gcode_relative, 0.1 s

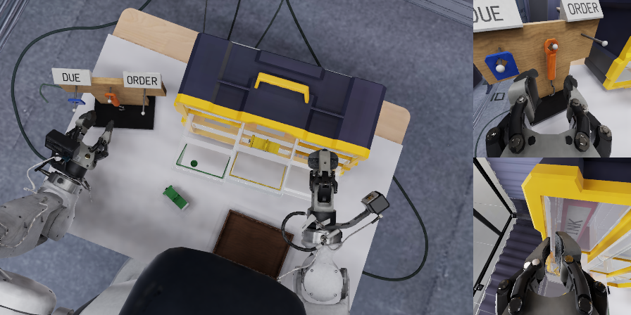R 431 -106 284, 93 31 19, 20 1 -98, 6. L 355 377 130, 99 -12 0, -12 -99 0, 36. Camera 204 -8 1376, 14 5 -99, 36 -93 0

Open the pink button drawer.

T1 G91 G1 X-6.9 Y-0.2 Z-0.8 A0.0 B0.0 C0.0 S0.0
T2 G91 G1 X0.0 Y0.0 Z0.0 A0.0 B0.0 C0.0 S36.8
